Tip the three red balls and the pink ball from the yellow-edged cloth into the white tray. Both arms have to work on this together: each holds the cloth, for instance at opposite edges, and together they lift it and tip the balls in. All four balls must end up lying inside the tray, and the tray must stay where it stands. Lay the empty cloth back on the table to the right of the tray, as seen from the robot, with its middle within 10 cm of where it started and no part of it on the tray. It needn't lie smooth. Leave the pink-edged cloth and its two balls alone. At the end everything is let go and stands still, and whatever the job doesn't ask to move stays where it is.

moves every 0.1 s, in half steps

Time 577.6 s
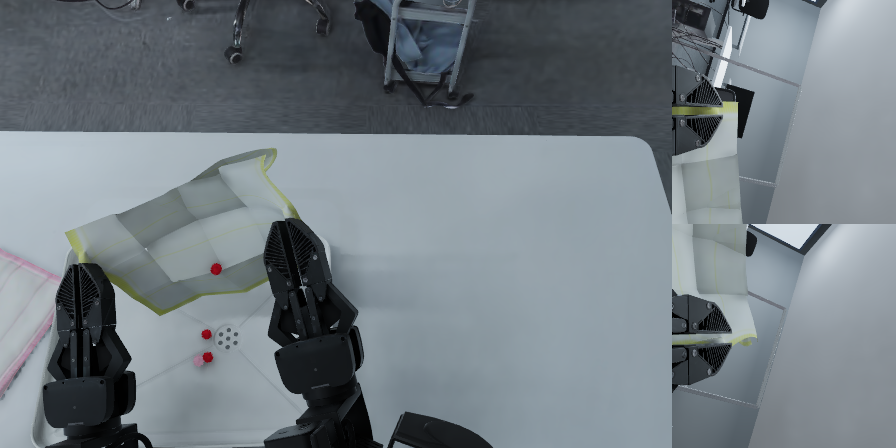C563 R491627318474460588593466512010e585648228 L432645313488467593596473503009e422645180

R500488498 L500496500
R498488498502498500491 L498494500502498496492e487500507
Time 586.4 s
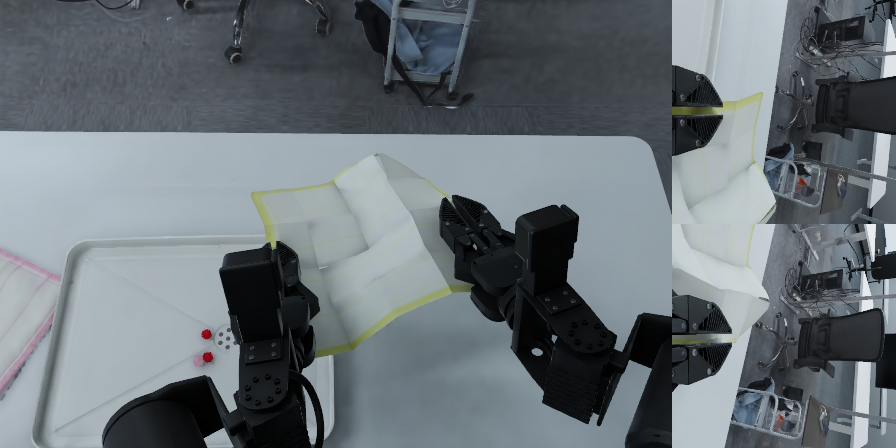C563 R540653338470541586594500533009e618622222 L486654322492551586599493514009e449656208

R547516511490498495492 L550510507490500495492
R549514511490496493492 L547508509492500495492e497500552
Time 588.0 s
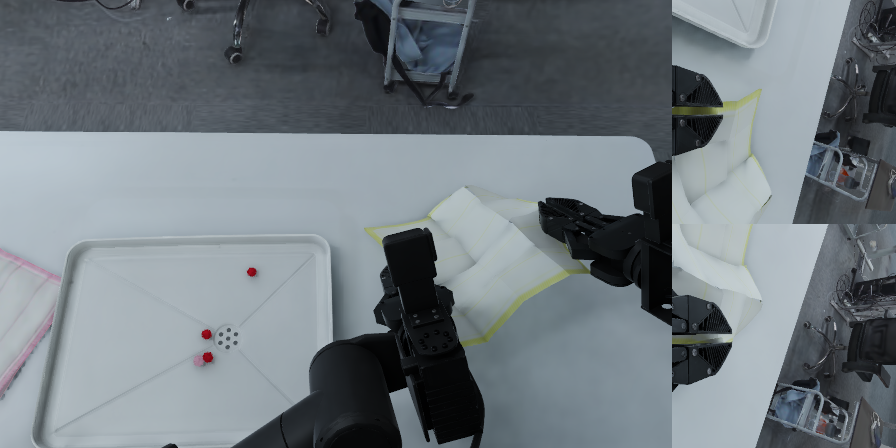C563 R576674348464558573590500544009e624612222 L523676326494566575597485521009e453651239

R518548501 L522540499
R512544501 L510536499
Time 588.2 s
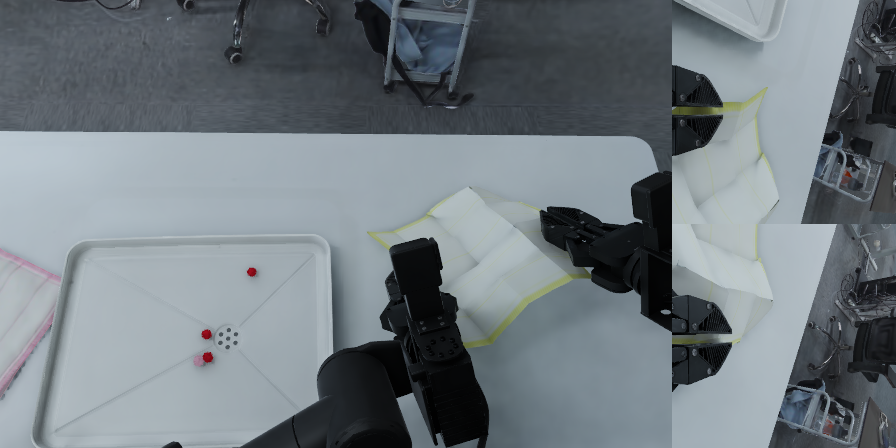C563 R578678348464559572590500545009e623614222 L525680326494566575597485521009e453650240

R510540505 L508538499
R510550499 L504546494
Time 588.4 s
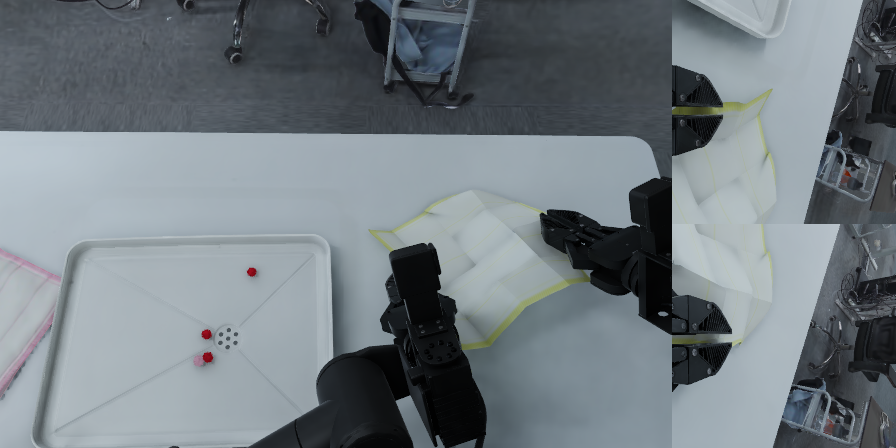C563 R580683348464559572590500545009e622616223 L525683326494566575597485521009e453651239

R506538500 L506538494
R506530500 L506530494e500498504
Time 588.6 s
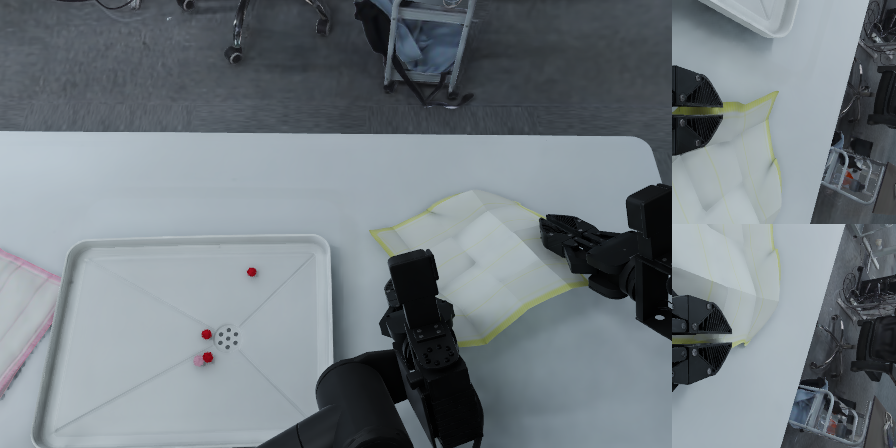C563 R581686349464559572590501544009e621618223 L525687326493566575596485522009e453651239

R504520500 L506522494
R502518500 L504518496
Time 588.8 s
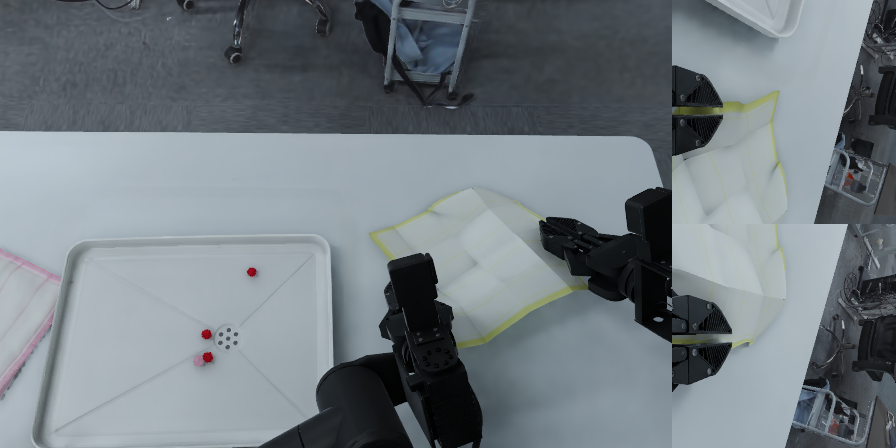C563 R581688349464559572590501544009e621619223 L525688326493566575596485522009e453651239

R500516502 L504518494
R500514500 L504518494
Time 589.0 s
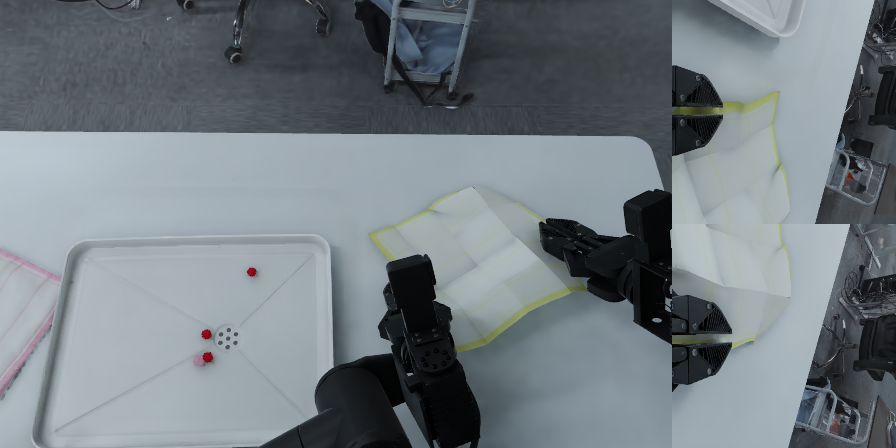C563 R582689349464559572590501544009e620619223 L525689326493565575596485522009e452651239

R500510500 L505518492
R500510500 L505516492
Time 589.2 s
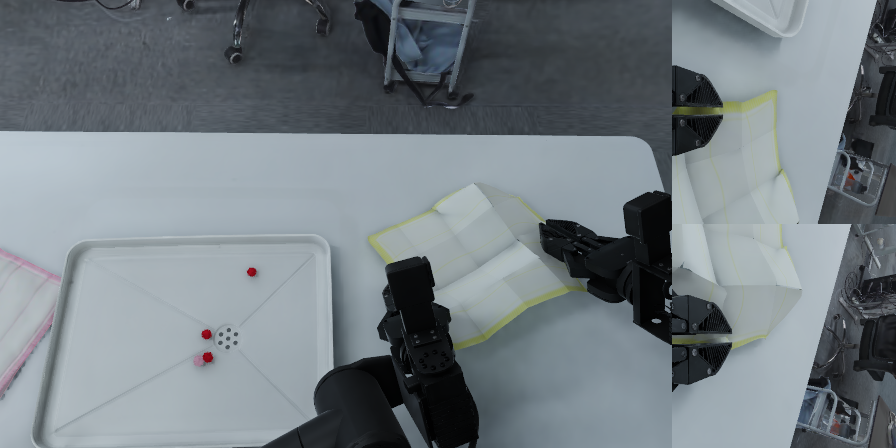C563 R582690349464559572590501544009e620620223 L525691326493566575596485522009e452651239

R500510500 L505514492e495496510
R500510500 L505516492e495496512
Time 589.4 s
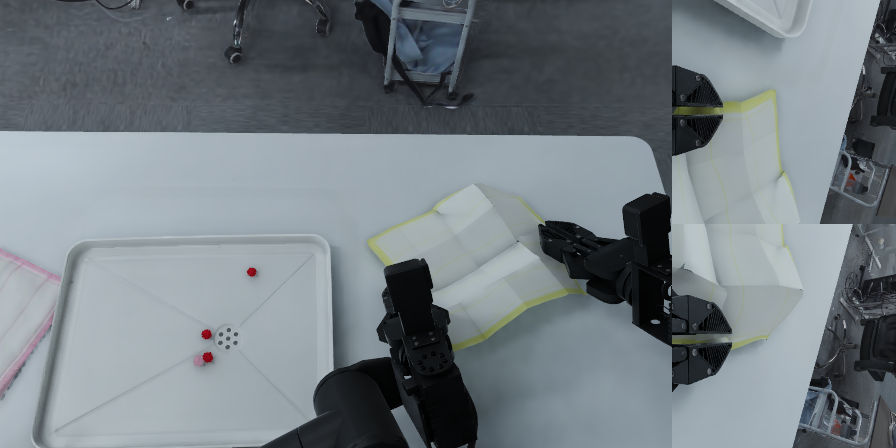C563 R582691349464559572590501544009e619620223 L524692326493566575596485522009e452651239

R500508502 L504512494
R498506500 L504508494
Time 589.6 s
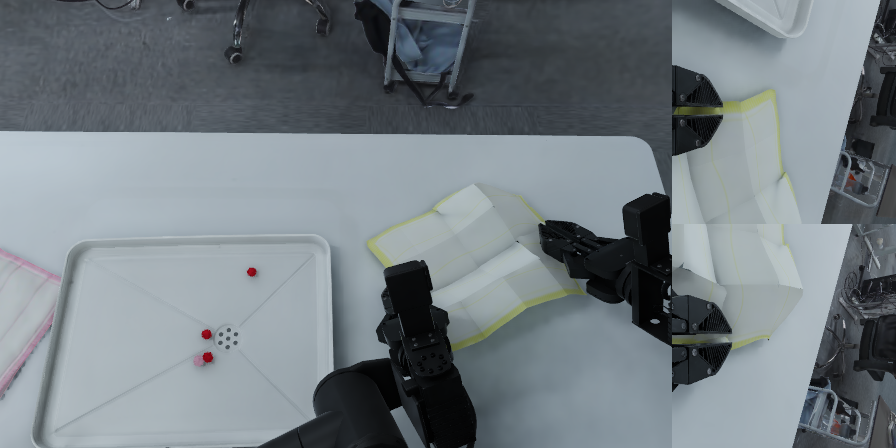C563 R582692349464559572590501544009e619621224 L524692326493566575596485522009e451650240

R498504498 L506506494
R498504498 L506506494
